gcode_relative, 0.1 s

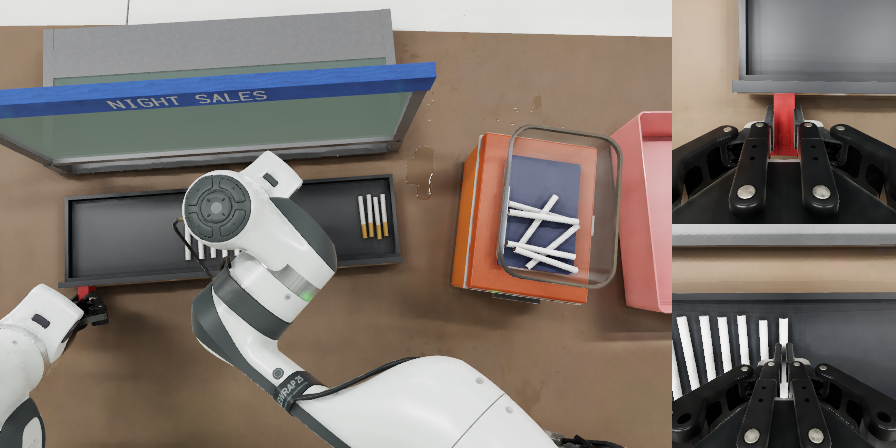R 584 129 36, 14 1 -99, 7 -100 0, 7. L 449 401 44, 34 3 -94, 9 -100 0, 18. Camera 446 18 877, 15 -2 -99, 0 -100 2

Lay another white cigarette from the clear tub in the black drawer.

T1 G91 G1 X0.0 Y0.0 Z0.0 A0.0 B0.0 C0.0 S0.0
T2 G91 G1 X0.0 Y0.0 Z0.0 A0.0 B0.0 C0.0 S0.0
